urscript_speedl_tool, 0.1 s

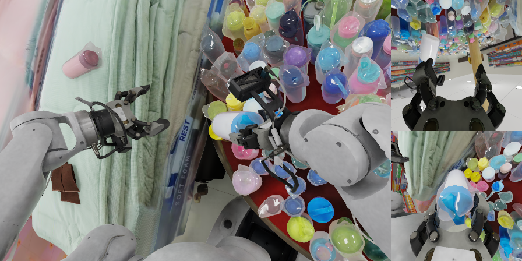R -130 520 98, -72 65 24, 67 56 49, 78. L -324 459 159, 58 72 40, -44 -14 89, 90. Camera 977, -43 88 18, 90 44 0

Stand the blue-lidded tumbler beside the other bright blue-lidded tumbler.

speedl(in_tool([-0.066, 0.032, -0.032, -0.20, -0.15, -0.29]), a=5) # right
rq_move(153) # right
speedl(in_tool([0.037, 0.076, -0.050, -0.06, 0.16, -0.70]), a=5) # left
rq_move(73) # left
